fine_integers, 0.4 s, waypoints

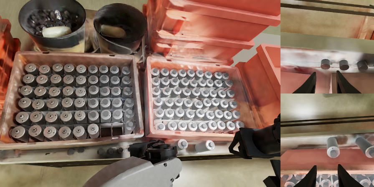R 397 -233 177, -7 1 -100, 16 99 0, 31. L 437 18 43, 21 0 -98, 0 100 0, 29. Camera 392 141 602, 40 -24 -88, -14 -97 20
39694,-23309,17712,-2478,-30650,-30,3083,43731,1764,4273,24,29282,-45,2913

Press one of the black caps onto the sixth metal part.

39705,-23313,17715,-2483,-30657,-36,3212,44299,1490,847,189,29355,-90,2948
